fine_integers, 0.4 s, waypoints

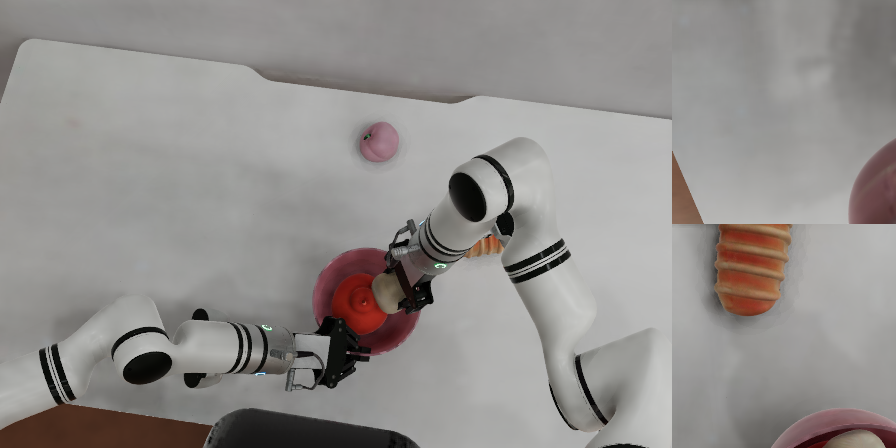R 335 -62 142, -10 18 -98, -88 -47 0, 41. L 243 -23 114, 16 -71 -69, 97 0 23, 4. Camera 105 -11 1062, 31 5 -95, 15 -99 0
33516,-6209,14222,-25915,15547,2732,4131,24308,-2287,11433,17631,16037,-5034,417

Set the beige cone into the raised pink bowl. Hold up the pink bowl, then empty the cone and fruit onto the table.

33419,-6199,13058,-25936,15561,2751,2,24221,-2208,11335,17652,16076,-5044,0
